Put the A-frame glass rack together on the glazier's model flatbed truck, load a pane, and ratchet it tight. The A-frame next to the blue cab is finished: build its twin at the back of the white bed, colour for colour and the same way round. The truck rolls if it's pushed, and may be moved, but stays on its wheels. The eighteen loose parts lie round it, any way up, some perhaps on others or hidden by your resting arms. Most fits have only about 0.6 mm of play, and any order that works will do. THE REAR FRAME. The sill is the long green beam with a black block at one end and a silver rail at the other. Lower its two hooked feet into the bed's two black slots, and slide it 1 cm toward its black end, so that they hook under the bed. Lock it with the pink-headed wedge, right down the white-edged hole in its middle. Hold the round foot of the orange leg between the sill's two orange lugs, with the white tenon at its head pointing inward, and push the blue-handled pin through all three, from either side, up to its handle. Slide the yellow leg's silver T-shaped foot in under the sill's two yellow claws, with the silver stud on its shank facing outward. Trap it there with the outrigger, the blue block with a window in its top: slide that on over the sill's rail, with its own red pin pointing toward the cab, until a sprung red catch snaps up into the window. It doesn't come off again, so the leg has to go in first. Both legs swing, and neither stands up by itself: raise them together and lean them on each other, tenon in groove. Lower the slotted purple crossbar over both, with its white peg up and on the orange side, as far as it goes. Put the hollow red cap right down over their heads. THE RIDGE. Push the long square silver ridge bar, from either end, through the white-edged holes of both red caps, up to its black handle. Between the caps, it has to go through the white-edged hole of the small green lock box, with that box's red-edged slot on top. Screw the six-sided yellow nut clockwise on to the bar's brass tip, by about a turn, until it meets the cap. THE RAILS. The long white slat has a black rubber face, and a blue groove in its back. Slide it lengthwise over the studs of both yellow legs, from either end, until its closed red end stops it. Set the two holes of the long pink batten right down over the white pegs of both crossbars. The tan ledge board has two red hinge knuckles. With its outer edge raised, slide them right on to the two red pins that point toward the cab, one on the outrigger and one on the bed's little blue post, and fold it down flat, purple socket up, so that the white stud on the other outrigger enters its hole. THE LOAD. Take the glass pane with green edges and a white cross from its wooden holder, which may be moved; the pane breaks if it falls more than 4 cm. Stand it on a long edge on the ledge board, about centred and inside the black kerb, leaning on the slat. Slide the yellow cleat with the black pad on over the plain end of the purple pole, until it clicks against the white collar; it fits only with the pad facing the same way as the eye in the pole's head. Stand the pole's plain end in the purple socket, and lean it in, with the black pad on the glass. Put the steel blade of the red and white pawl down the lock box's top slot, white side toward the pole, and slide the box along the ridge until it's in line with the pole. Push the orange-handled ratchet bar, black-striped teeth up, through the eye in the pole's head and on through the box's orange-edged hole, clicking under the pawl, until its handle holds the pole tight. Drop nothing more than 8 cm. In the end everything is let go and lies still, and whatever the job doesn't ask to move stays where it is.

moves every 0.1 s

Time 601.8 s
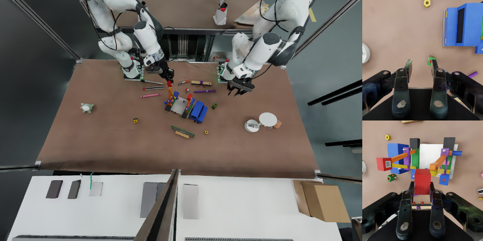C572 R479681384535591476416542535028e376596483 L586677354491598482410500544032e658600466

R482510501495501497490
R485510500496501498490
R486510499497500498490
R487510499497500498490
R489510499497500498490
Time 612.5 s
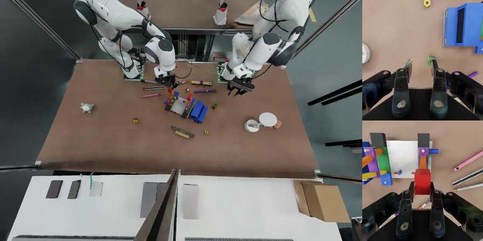C572 R479696381500600501409499542028e383600448 L586677354491598482410500544032e658600466

R495507502
R495507502
R496505502
R498502501
R498502501
R498502501
R498502501
R498502501
R498502501500500500516
R498502501500500500516
R498502501500500500516
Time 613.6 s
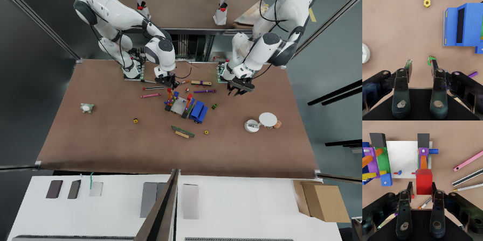C572 R479696381500600501409499542035e383600448 L586677354491598482410500544032e658600466

R499501501500500500509
R499498500
R500495499
R500495498
R500495499
R500495499
R500495499
R500495499
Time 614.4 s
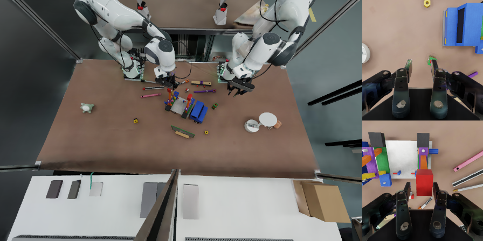C572 R479697382500600501409499542044e383600448 L586677354491598482410500544032e658600466

R499497500
R499498501
hold
hold
hold
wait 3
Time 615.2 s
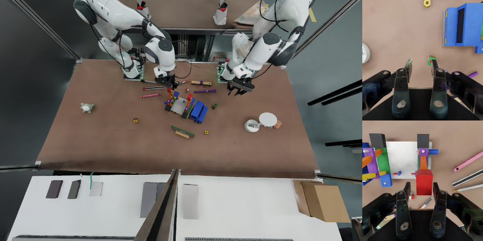C572 R478696381499600500409499543044e383600448 L586677354491598482410500544032e658600466

hold
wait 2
R501488500
R501477500
R489464502500503501500
R478455504499507501500
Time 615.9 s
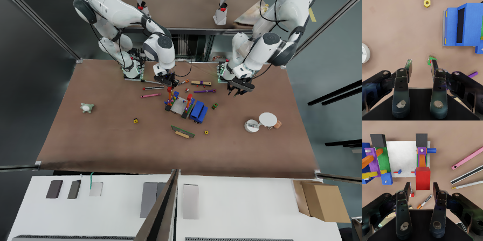C572 R478690382499600502411498545044e383600451 L586677354491598482410500544032e658600466

R464464505498510502500
R453476505497512503500
R448489506497513504500
R449513505497513505500
R453530505497514505500
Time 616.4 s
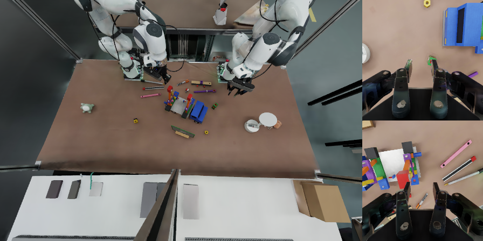C572 R464681384496600501418496557044e380596464 L586677354491598482410500544032e658600466

R457542504497515505500
R465549502497515504500
R470552500496515503500
R473553499496515503500
R480539497496511502500
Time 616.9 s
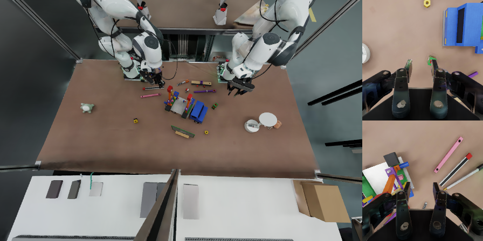C572 R453697387491600502430492571044e379596468 L586677354491598482410500544032e658600466

R480538497495510503500
R480539496495511504500
R477546496494512505500
R481538495494509504500
R482541496495508504500
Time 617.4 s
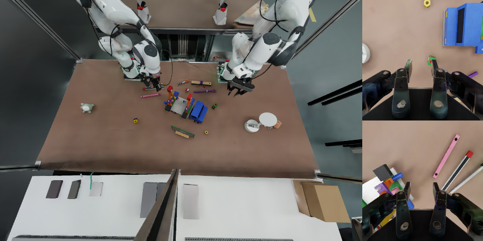C572 R447708387488599501441492581044e379596468 L586677354491598482410500544032e658600466

R482543496495509504500
R481549497495511505500
R487542497496508503500
R487544501497508503500
R486545504496508503500
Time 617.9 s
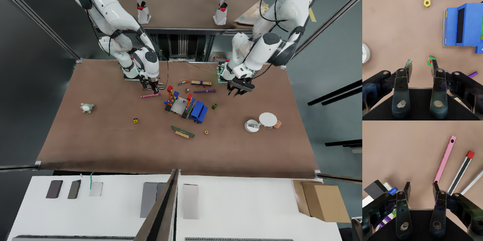C572 R441719388484599499452493588044e380596466 L586677354491598482410500544032e658600466

R482549507496510503500
R487540506497507502500
R487536509497506502500
R487532511497506502500
R486533515496507502500
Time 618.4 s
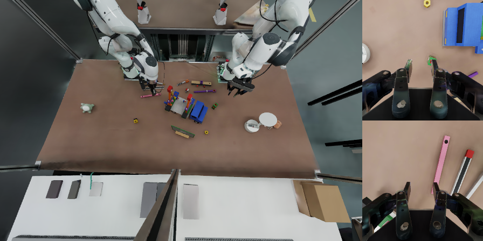C572 R434731392480598499466494594044e380596463 L586677354491598482410500544032e658600466

R484535517496507502500
R480537521495508502500
R477538524495509503500
R477537525495509503500
R479536523495507502500
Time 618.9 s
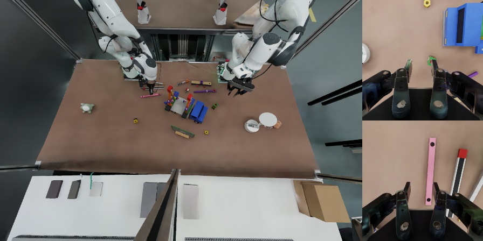C572 R426741400475597498480497598044e380596463 L586677354491598482410500544032e658600466

R483534519496505501500
R486532515497503500500
R493525511
R498524508
R501524505
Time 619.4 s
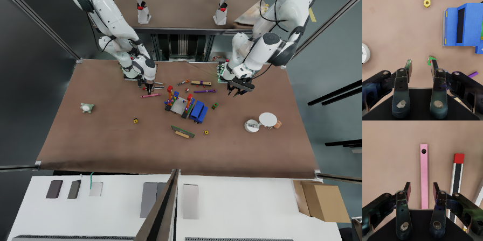C572 R420747404472596496485500599044e380596462 L586677354491598482410500544032e658600466

R502524505501498498500
R503525506502498497500
R504522506502498497500
R505521506502498497500
R505520505501498497500
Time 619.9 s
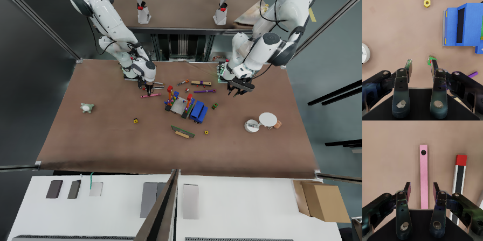C572 R418752404472596495485500599044e379597456 L586677354491598482410500544032e658600466

R505520504501498497500
R505519504501498497500
R506517505502498496500
R508514505502498496500
R508512505502498496500
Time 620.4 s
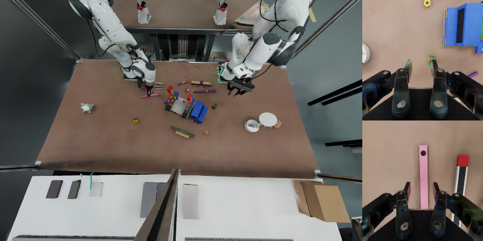C572 R418754404472596496486500599044e379598452 L586677354491598482410500544032e658600466

R508511504501497497500
R508510504501497497500
R507510505502498497500
R505507505
R503504503
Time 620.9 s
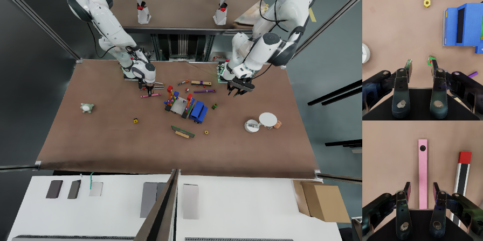C572 R419757405475597497484499599044e378599449 L586677354491598482410500544032e658600466

hold
R501498499
R501497498
R500497498
R499497497
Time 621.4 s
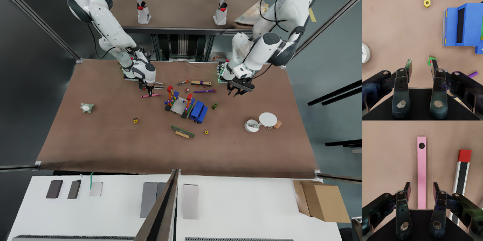C572 R420758406475597497483499599044e378599448 L586677354491598482410500544032e658600466

R498497498
R498497498
R498498498
R498498499
R497498499
R497498499
R497498499
R497498499
R497498499
R498498499
R498498499
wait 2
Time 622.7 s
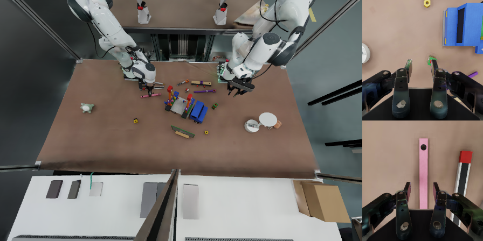C572 R420757405475597496483500599044e378599448 L586677354491598482410500544032e658600466

hold
R500501502
R500501502
R498507502
R497511502
R496515502
R497518503
R500520505
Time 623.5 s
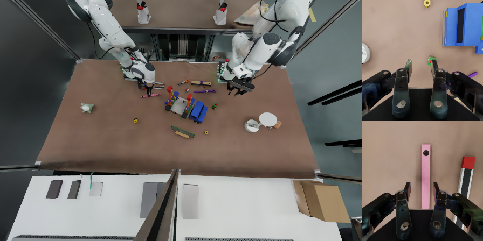C572 R417757403473596493483502598044e378599448 L586677354491598482410500544032e658600466

R504520507503501498500
R507520508503501498500
R508519508503501497500e505509478
R509519506503500497500e506509479
R508518505503500497500
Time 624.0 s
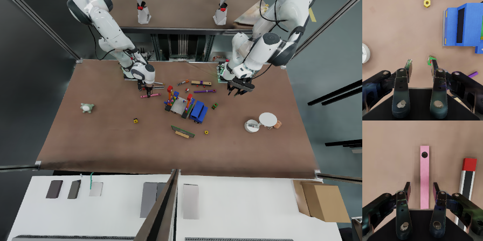C572 R416760404472596493483502599044e378600445 L586677354491598482410500544032e658600466

R508516505503500497500
R508515505503500497500
R508514505503500497500
R508514505503501498500
R508514506503501498500
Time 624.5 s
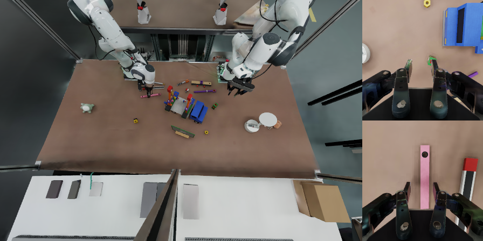C572 R416761404472596493483502599044e379601444 L586677354491598482410500544032e658600466

R508514505503500498500
R508513505504500498500
R506510503503500498500
R504506501
R502503500
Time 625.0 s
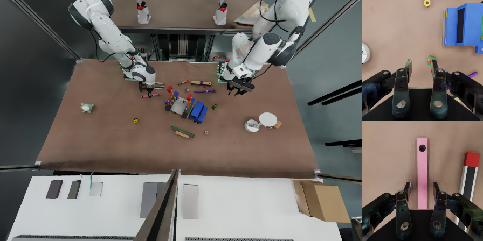C572 R418765405475597496483499599044e379603440 L586677354491598482410500544032e658600466

hold
R500497499
R499497499
R499497499
R499497500
R499497500
R499497500
R499497500
R498497499
R498497499
R498497499
R498497499
R498497500
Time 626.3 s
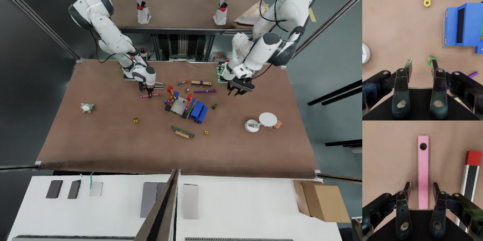C572 R418765405475597496483500599044e379603439 L586677354491598482410500544032e658600466

R498498501
R498499502
R498500503
R498500503
R498500502
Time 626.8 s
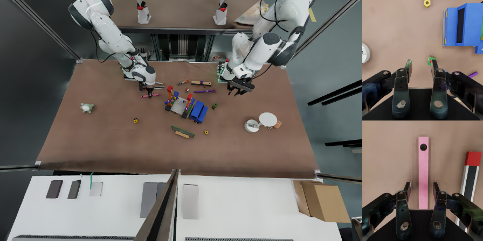C572 R418764405475597495483500599044e379603440 L586677354491598482410500544032e658600466

hold
R499500500500501500460
R500500500500501500460
R500500500501501500460
R500500500501500500474
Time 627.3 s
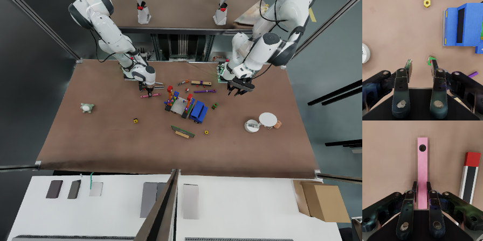C572 R418764405475597495483500599018e379602440 L586677354491598482410500544032e658600466

R500500500501500500482
R500500500501500500482
R500500500501500500482
hold
hold
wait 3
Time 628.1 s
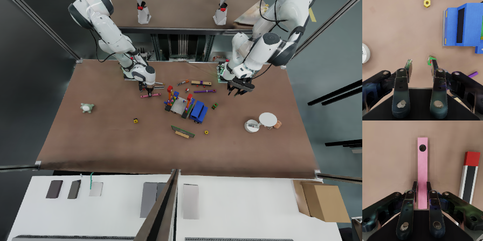C572 R418764405475597496484500599018e379602440 L586677354491598482410500544032e658600466

hold
hold
hold
R500489499
R500478499
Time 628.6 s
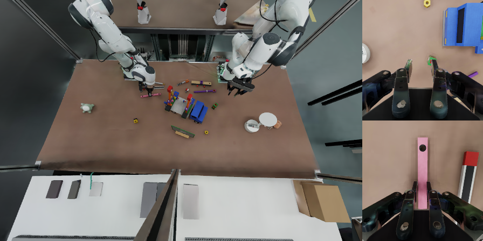C572 R418763405475597498484498599018e379602442 L586677354491598482410500544032e658600466

R499467498
R497460497497499501490
R494456498496499502490
R492455498495499502490
R492454498495499502490
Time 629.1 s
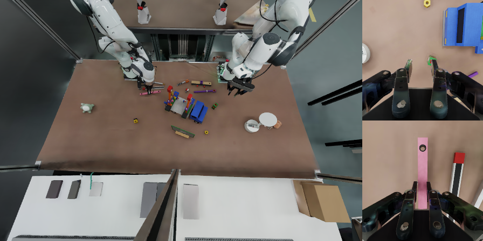C572 R419750405476597500484496599018e379597458 L586677354491598482410500544032e658600466

R493454498496499501490
R496467499496499501490
R497479500496499501490
R498491501
R499498502
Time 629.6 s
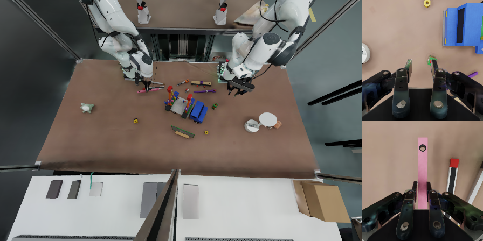C572 R418741404474596496483500599018e379596474 L586677354491598482410500544032e658600466

hold
hold
R502499500
hold
hold
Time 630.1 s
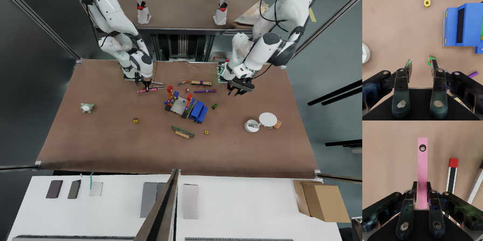C572 R418740405474597496483500599018e378596474 L586677354491598482410500544032e658600466

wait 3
R500500499e500500499
R502498498501498500490e500500499
R506496496501496499490e499500499
R510492493502493499490e499500498
R515488490502489498490e498500497
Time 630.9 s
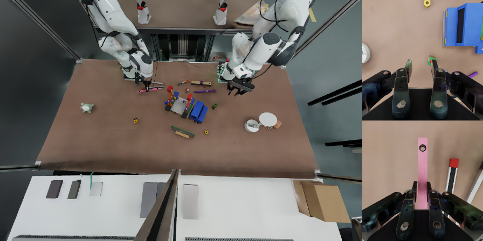C572 R418740404475597495479499598018e378595474 L586677354491598482410500544032e658600466

R520484487503486497490e498500497
R523481485504484497490e498500496
R526478484504482497490e498500495
R528475483505480497490e498500494
R531473483505477497490e498500493
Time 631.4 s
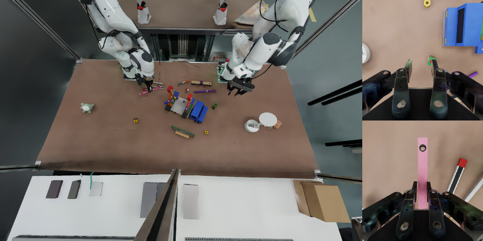C572 R425734400480598493461498592018e377595474 L586677354491598482410500544032e658600466

R533471482505475497490e498500492
R534469481505474497490e498500491
R535467481506472497490e498500489
R536465481506471496490e499500488
R536464480506470496490e499500487
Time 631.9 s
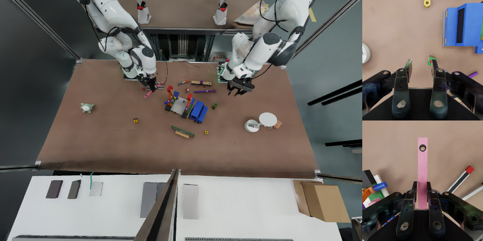C572 R437721392487599491429497570018e375595474 L586677354491598482410500544032e658600466

R536463480505468496490e500500485
R536462480505467497490e500500484
R536462480505466497490e501500483
R536461480504466497490e503501482
R536461479504465497490e504501480
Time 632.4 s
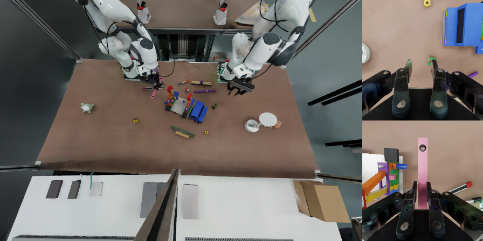C572 R449704386496599489405500532018e373595473 L586677354491598482410500544032e658600466

R535461479503465497490e504501479
R535461480503465497490e505501478
R534462480503465497490e507501477
R533463480502465498490e509502476
R532464480501465498490e510502476
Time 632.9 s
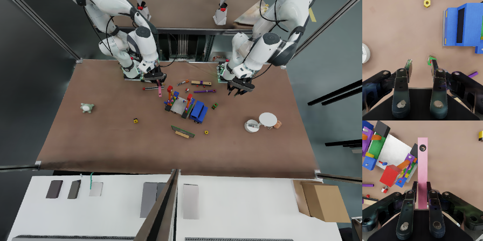C572 R459686381506599488401504486018e371595472 L586677354491598482410500544032e658600466

R531465480500465498490e511502476
R530466481500466498490e511502476
R528466481499467499490e512502477
R526467482499469499490e512502477
R525469482499470499490e513503478
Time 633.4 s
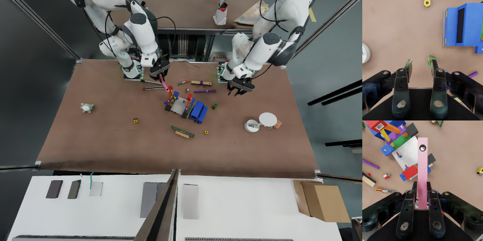C572 R466670377515598487417505445018e371595469 L586677354491598482410500544032e658600466

R524471483498472499490e513503479
R522473483498473500490e514503479
R521476485498475500490e514503480
R519479486498477500490e514503481
R518482486498480500490e514503482
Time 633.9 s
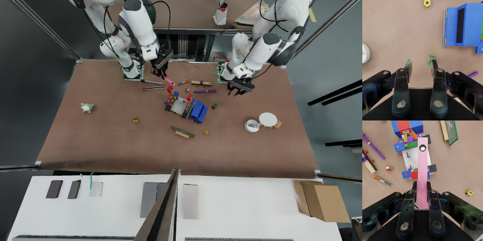C572 R471657375521597488440503420018e371595467 L586677354491598482410500544032e658600466

R516485486498482500490e514503483
R515488487498485500490e514503484
R514491487499487501490e515503484
R513495488500490501490e515503484
R512499488501493501490e515503485
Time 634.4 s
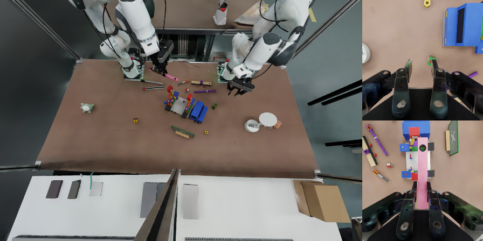C572 R473650374524596487455500411018e371595466 L586677354491598482410500544032e658600466

R510503488501496501490e515503485
R509506488
R508507489
R508507489
R508507489
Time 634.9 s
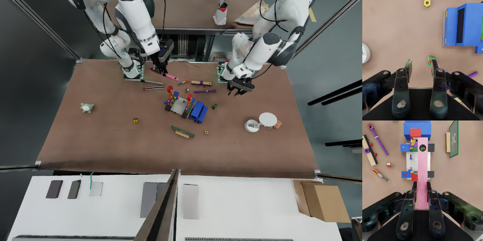C572 R474650374524596488457500410018e371595465 L586677354491598482410500544032e658600466

R508506490
R506505492
R504503495
R501500498
R498498501
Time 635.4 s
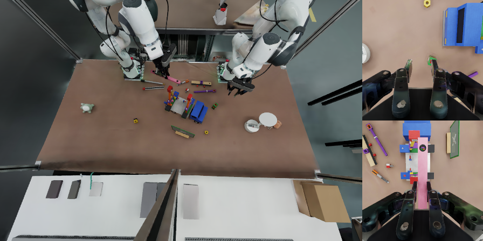C572 R476652371523597489457500410018e375596462 L586677354491598482410500544032e658600466

R497497502
R497498502
R496499502
R496500502
R496500502
R497500502
R497500503
R497500503
R497500503
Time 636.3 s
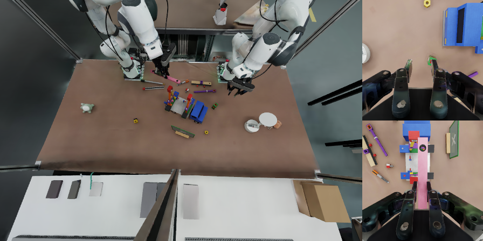C572 R476651371524597489457500410018e375596462 L586677354491598482410500544032e658600466

R498501503
R498502502
R499502502
hold
hold
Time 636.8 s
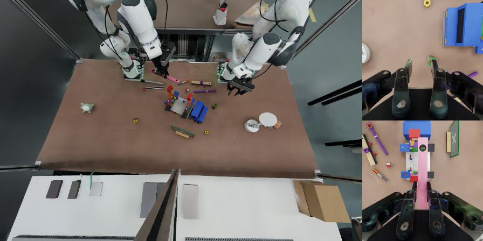C572 R475651371523597489457501410018e374596463 L586677354491598482410500544032e658600466

hold
R502500499
R502500499
R506514495
R510528492
R511534490
R514542488
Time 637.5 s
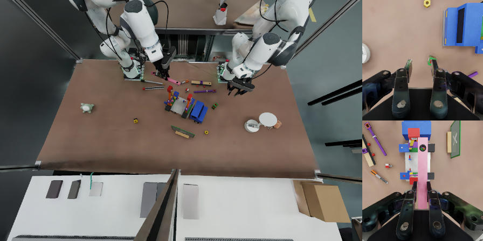C572 R476657371524597489457500410018e374596462 L586677354491598482410500544032e658600466

R517545486
R517541485
R519543484
R520544484
R519540485
